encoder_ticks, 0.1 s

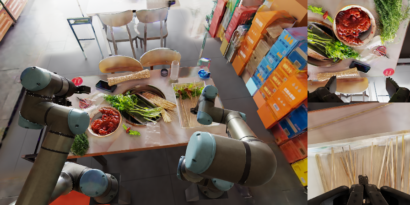R joints 72 -97 136 -137 -89 -12, 407 -290 86, 13 0 -99, 9 100 1, 2. L joints 72 -127 111 -104 -81 -14, 376 368 427, 50 1 -87, 0 100 1, 88. Camera -142 2 1067, 56 0 -83, -4 -100 -3
2863,945,3600,487,1039,1906,2,2868,604,3316,865,1122,1884,88

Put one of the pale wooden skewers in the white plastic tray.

2862,969,3618,446,1039,1906,15,2868,604,3316,865,1122,1884,88
